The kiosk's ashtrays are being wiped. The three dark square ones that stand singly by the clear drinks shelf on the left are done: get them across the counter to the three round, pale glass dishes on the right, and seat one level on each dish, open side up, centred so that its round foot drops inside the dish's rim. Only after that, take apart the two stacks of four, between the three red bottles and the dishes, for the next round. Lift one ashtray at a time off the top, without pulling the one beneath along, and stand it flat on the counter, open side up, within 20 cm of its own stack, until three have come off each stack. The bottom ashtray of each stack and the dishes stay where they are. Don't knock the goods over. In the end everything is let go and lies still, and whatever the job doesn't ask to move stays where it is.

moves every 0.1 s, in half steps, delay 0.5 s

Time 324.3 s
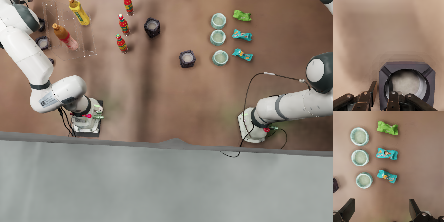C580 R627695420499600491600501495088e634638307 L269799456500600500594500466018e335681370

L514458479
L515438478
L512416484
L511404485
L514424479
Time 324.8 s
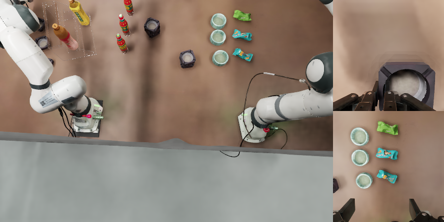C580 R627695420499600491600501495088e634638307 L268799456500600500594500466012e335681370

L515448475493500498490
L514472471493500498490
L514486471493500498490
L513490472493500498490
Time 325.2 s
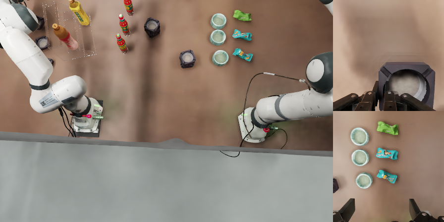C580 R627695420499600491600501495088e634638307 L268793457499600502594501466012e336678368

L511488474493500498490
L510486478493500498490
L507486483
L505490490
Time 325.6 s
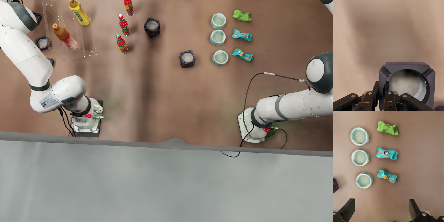C580 R627695420499600491600501495088e634638307 L268787457499600503594502466012e336675366

L502496496
hold
L499504501
L499504501
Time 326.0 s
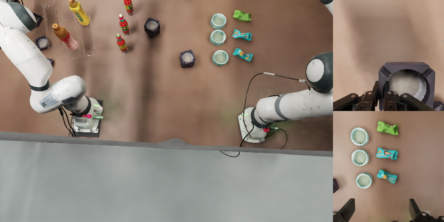C580 R627695420499600491600501495088e634638307 L269786455500600501594500465012e337674366

L498504504
L498504504
L497502506
L496502504
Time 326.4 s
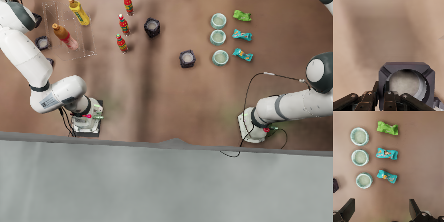C580 R627695420499600491600501495088e634638307 L270785453501600500594499465012e337672365

L496504504
L496504504
L496504504
L498478504
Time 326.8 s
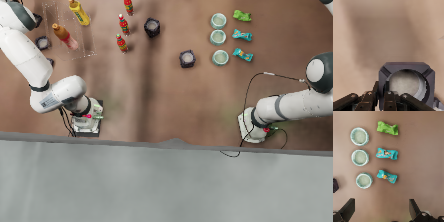C580 R627695420499600491600501495088e634638307 L270785453501600500594499466012e337672365

L498452504
L506402503
L513358499
L533326495
L550310490
L579322483
L602338478
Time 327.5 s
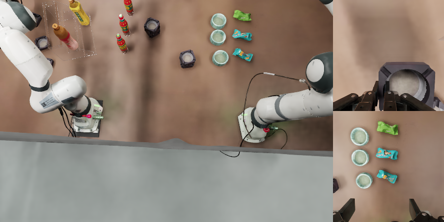C580 R627695420499600491600501495088e634638307 L270783454500600500594500466012e338671365

L635376470
L661408463499498499490
L681440456
L691458452499498499490
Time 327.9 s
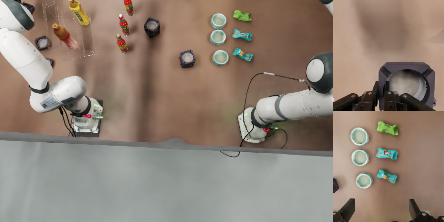C580 R627695420499600491600501495088e634638307 L273760455500600500594500466012e342664360

L694470446501498499490
L693476445
L690482445503496500490
L686484446504496502490
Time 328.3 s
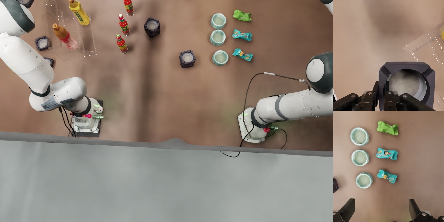C580 R627695420499600491600501495088e634638307 L290740454499600500594500467012e351653351

L683488449507496502490
L681490450507498502490
L680492448507498502490
L677494448507496502490
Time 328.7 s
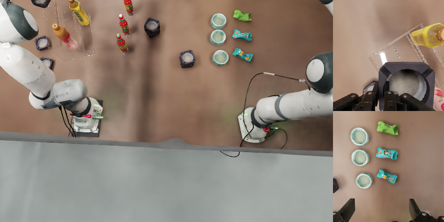C580 R627695420499600491600501495088e634638307 L318735449501600497595498468012e360645341

L676496447508496503490
L674498448508496503490
L673502447507496502490
L673506447508496500490
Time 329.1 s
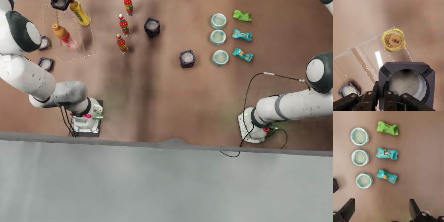C580 R627695420499600491600501495088e634638307 L346734443501600496596498471012e367640330

L673510447508496500490
L674514445509496498490
L674520443507496496490
L673526441507494496490
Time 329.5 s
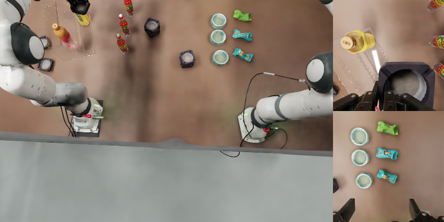C580 R627695420499600491600501495088e634638307 L374733436500600496596499473012e372638322

L670534438507494496490
L669540437506494495490
L666550436506496495490
L665558438505496493490
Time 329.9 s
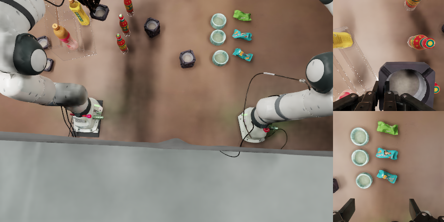C580 R627695420499600491600501495088e634638307 L400735429498600497597501474012e376637317

L660574439503496494490
L656588440502496493490
L647604443503496494490
L639616445
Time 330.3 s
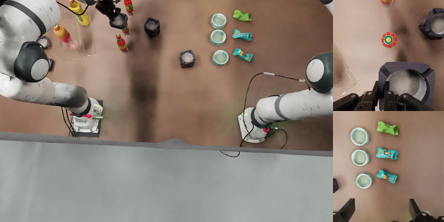C580 R627695420499600491600501495088e634638307 L425740419497600498597502477012e379637315

L632626446
L629632446502498496490
L623636446
L620636445499498493490
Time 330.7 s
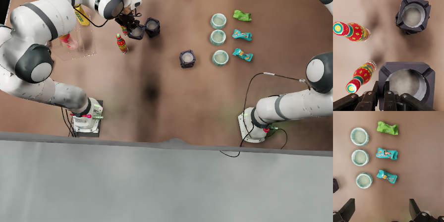C580 R627695420499600491600501495088e634638307 L447750408498600499598502479012e383638319

L607624455499498493490
L597610464499498493490
L577590481502498493490
L563572492502500493490
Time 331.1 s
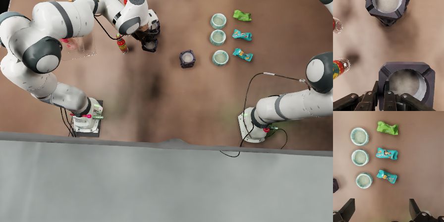C580 R627695420499600491600501495088e634638307 L465768398497600500598503480012e389642330

L547554501502500493490
L536540508502500493490
L531528510502500493490
L526522511502500493490
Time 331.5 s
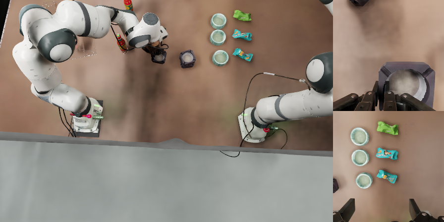C580 R627695420499600491600501495088e634638307 L477787389497600499598503481012e397649342

L526512508502500493490
L525504507505502493490
L525498504505502493490
L524498503503502494490
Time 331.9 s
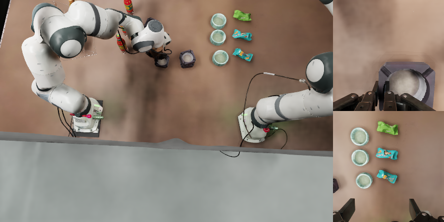C580 R627695420499600491600501495088e634638307 L480797387497600499598503481012e402654348

L522498504502500493490
L522498504502500493490
L520498504502500493490
L513500502
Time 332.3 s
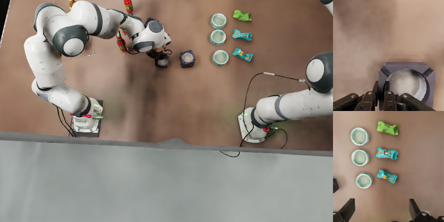C580 R627695420499600491600501495088e634638307 L481799388497600499598503481012e403655349

L506500500
hold
hold
hold
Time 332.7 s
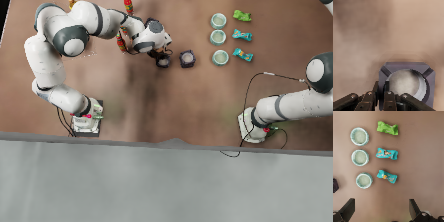C580 R627695420499600491600501495088e634638307 L483799388499600499598501481012e403656349

R478514496501500499460 L500498500500500500524
R454526491503500500460 L499498499500500500524
R413552481504502499460 L492484494500500500523
R381572473507504499460 L485472489499500501514
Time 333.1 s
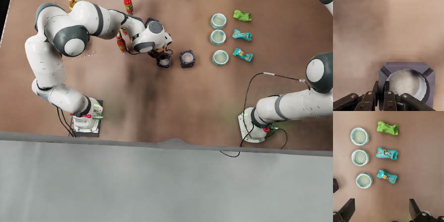C580 R627695420499600491600501495088e634638307 L484799389500600500598500481012e404656349

R355586461507506499468 L478440488499500501505
R347592452508508500477 L470410487
R346594448508508500486 L432380478
R348592448510508502495 L391364472
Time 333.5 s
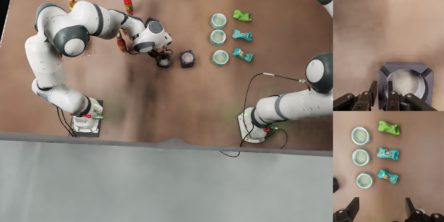C580 R624697420499600491600501496072e634638307 L484799389500600500598500481026e403656349

R353592450510510502500 L349368464500504506500
R352592453510510502500 L320380458501504507500
R352592455508510500500 L300398451502504509500
R351594460507510502500 L289410445502504509500
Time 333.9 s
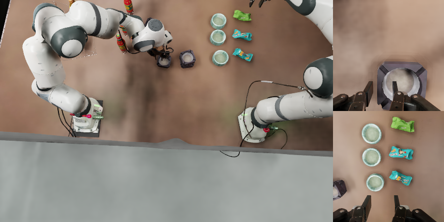C580 R602710417500600493600499495038e631638305 L485793389502600500598498483036e401653346

R350596465506510500500 L286422442504504507500
R351598472503510500500 L285428443503502506500
R353598477503510500500 L285436446
R350598479503510500500 L289440448
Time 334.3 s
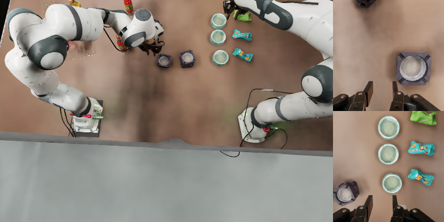C580 R578724410501600497600499493035e628638304 L471776388503600498598497483036e391643330

R347596482501510499500 L293448447
R341592485501510499500 L298454446
R336592486501510499500 L299462447
R332594487501508501500 L297468451
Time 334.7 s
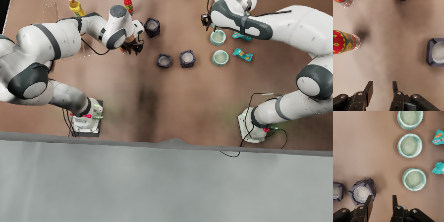C580 R557736403500600499599500490035e624639308 L448766384501600499598499482036e381637307

R331596488501508501500 L297476454
R331598488501508501500 L298482455
R332596490500508500500 L301488458
R336594491500508500500 L305492460
